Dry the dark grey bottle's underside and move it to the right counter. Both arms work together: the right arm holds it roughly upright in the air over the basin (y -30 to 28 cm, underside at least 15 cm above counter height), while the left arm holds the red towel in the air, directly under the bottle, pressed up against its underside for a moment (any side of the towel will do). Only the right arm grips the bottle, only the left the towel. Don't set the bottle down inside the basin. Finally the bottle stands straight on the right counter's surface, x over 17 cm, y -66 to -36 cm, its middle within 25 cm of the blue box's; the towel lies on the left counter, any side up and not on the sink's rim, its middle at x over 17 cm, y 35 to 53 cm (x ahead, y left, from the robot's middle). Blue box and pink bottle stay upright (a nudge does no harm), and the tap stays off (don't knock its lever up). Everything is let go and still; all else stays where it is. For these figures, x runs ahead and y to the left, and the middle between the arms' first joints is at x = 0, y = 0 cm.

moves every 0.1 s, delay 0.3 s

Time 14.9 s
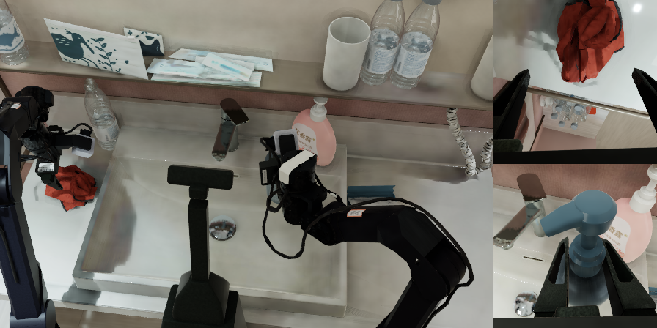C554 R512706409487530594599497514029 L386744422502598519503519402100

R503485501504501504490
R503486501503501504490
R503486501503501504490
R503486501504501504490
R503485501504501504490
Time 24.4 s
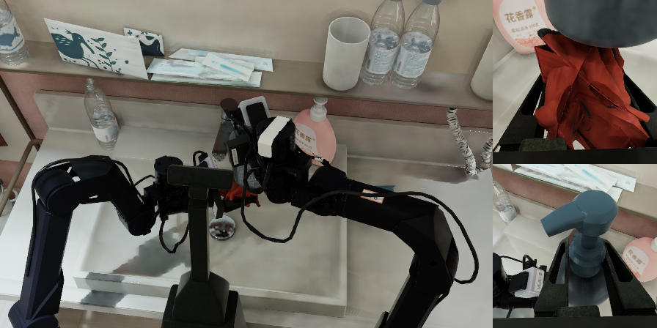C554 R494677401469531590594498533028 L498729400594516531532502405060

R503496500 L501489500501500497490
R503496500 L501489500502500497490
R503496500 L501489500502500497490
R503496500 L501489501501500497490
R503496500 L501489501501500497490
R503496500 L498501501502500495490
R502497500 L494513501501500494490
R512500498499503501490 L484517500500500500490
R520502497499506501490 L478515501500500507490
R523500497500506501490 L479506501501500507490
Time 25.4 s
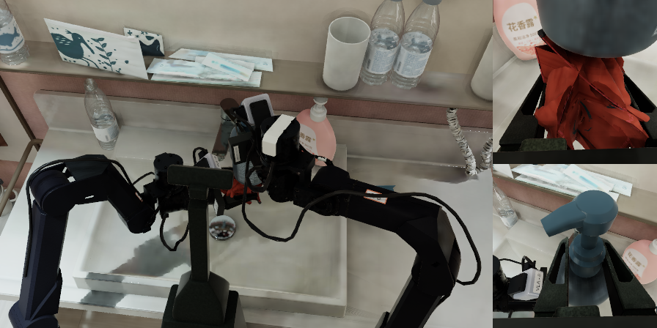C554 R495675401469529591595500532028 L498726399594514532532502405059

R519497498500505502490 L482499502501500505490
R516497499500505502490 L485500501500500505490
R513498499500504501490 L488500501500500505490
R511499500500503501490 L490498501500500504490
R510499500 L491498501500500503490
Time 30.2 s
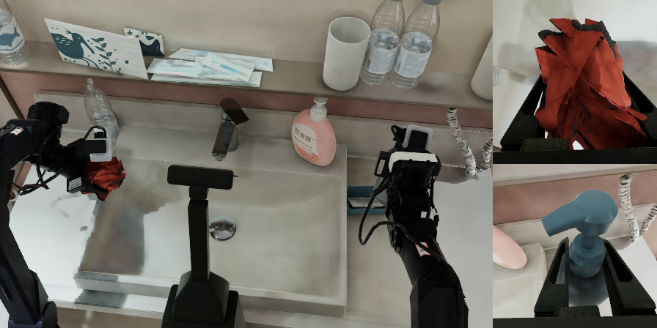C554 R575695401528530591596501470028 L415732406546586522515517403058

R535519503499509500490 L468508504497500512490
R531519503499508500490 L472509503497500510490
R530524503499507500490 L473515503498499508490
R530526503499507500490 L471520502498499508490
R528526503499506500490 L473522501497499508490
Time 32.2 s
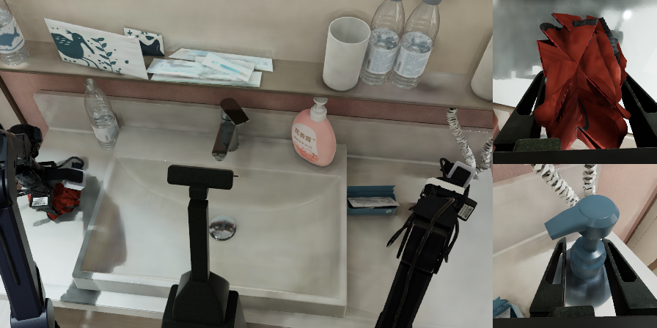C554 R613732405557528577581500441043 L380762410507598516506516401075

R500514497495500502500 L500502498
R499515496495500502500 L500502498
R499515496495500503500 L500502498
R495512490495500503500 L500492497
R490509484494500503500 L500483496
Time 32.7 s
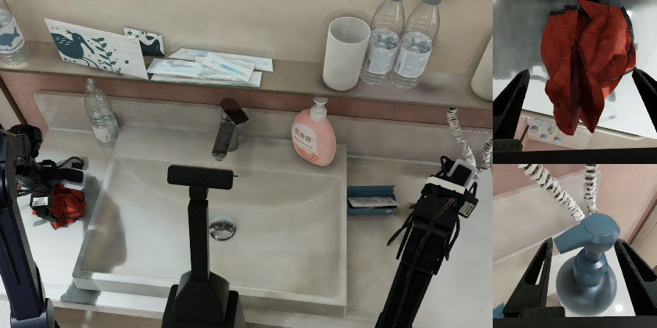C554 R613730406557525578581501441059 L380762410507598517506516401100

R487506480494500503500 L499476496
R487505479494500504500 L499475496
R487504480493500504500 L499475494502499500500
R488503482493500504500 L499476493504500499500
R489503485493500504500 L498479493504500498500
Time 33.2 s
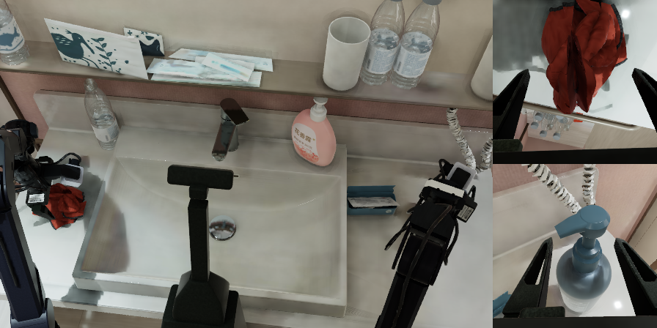C554 R610728402557527578581501441059 L380756409507599516506515401100

R488498484492500506500 L498475491504499498500
R486493482490500507500 L498470489506499498500
R491494487493500504500 L499479492504500499500
R495501494496500502500 L498492496
R498513497496500503500 L499502499
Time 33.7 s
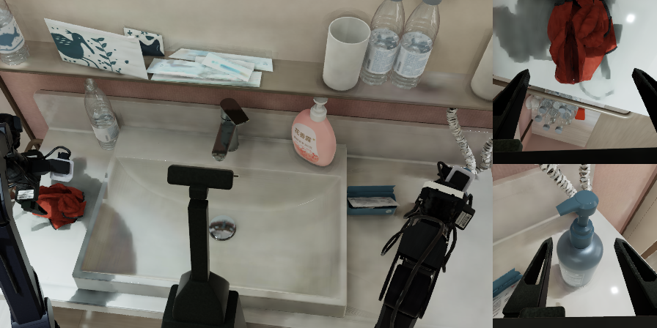C554 R605724394555536575580500440059 L379743405510597523506522403100

R498516497495500503500 L500503499
R499516496495500503500 L500503499
R498516497495500503500 L500503499
R499516497495500503500 L500503499
R499516497495500503500 L500503499
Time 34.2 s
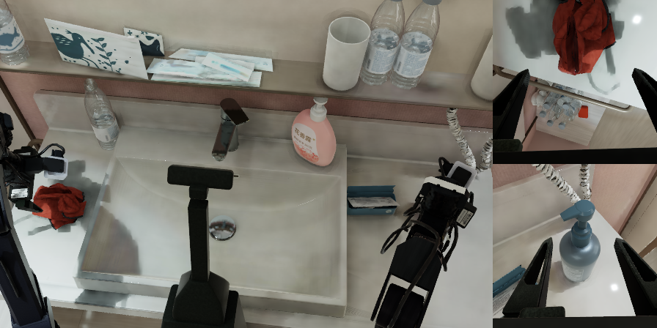C554 R604719393555537575580501441059 L379739404510596526506525403100

R499515496495500503500 L500503499
R499515496495500503500 L500503499
R499515497495500503500
R499516496495500503500
R499516496495500502500
R499516496495500502500
R499516497495500503500
R499515497495500503500
R500515496495500502500
R499515496495500502500
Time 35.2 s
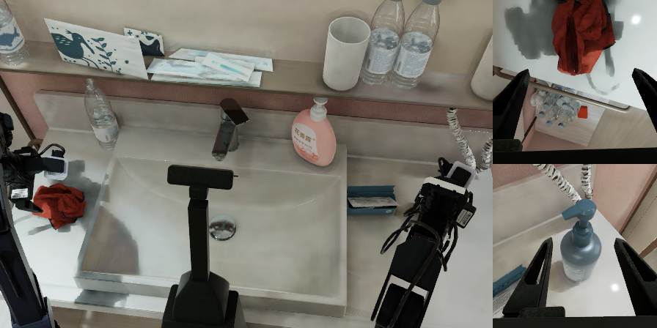C554 R603719393555537575581501441059 L379739404510596525506525403100

R499516496495501503500
R500516496495501503500
R500515497495500503500
R499515497495500503500
R499516496495500503500
R499516496495500502500
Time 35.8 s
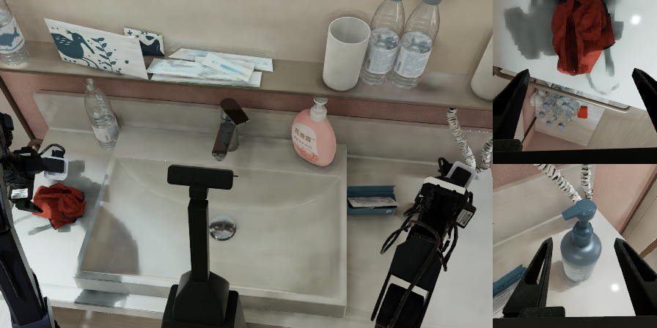C554 R603719393554537575581501441059 L379739404510596525506525403100

done
